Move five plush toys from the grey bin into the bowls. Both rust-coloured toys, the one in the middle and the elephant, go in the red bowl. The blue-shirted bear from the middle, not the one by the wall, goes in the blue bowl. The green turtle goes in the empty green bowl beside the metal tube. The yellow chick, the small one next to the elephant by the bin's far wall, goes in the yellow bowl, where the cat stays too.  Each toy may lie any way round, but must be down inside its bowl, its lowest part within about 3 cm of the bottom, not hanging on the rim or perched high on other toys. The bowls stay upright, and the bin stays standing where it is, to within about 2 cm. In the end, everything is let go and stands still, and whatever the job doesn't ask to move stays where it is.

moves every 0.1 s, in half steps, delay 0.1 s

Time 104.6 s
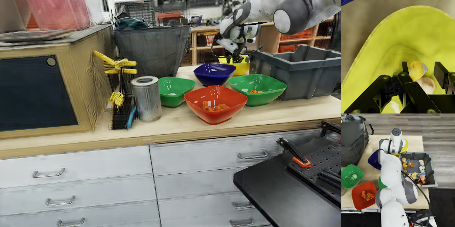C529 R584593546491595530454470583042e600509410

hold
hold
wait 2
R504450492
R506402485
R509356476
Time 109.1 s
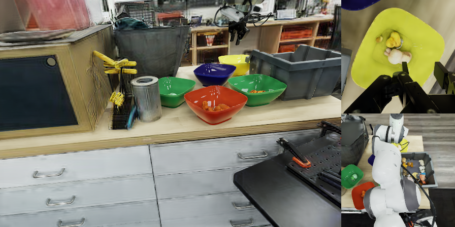C529 R586557540491595530454469583042e597479402

done
